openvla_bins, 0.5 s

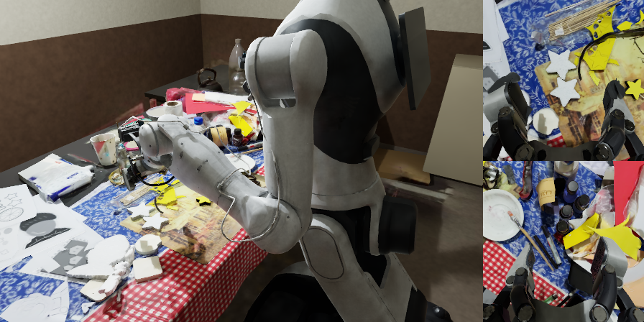R 26 -262 1384, -63 68 36, -12 -55 82, 78. L -269 45 978, -41 40 82, 80 -27 53, 96. Camera 659, 0 -88 -48

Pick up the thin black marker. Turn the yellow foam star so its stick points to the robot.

140 173 138 134 107 83 112 168 136 160 111 143 124 175
